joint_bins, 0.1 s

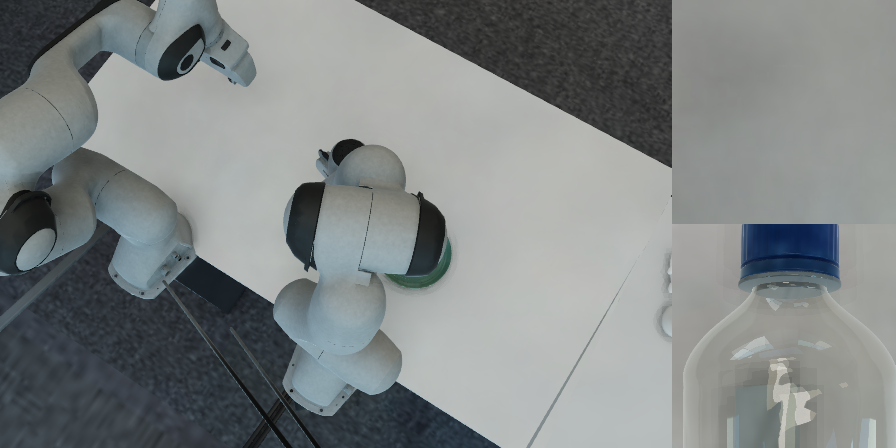R joints -6 8 28 -164 -22 171 107, 303 -89 52, 0 0 -100, -32 -95 0, 62. L joints 1 -40 -1 -158 1 120 46, 332 254 305, 3 3 -100, -2 -100 -3, 78. Camera -76 -305 1414, 22 15 -96, 53 -85 -1

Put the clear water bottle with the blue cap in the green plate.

126 117 139 126 158 121 107 151 128 128 128 128 128 128 128 255
